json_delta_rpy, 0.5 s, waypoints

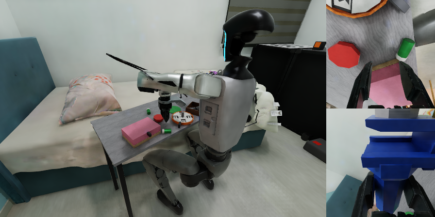R 291 -187 266, 95 -30 10, -7 -49 -87, 40. L 225 127 154, 0 3 -100, -93 36 1, 43. Camera -272 501 563, 70 -51 -49, -59 -81 0

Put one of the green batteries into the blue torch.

{"right": {"position": {"x": 0.1, "y": -1.3, "z": 0.7}, "rotation": {"roll": 0.3, "pitch": -0.2, "yaw": -0.3}, "grip": 0.00}, "left": {"position": {"x": -36.2, "y": 3.7, "z": -10.8}, "rotation": {"roll": -0.5, "pitch": 0.3, "yaw": -9.1}, "grip": 0.53}}
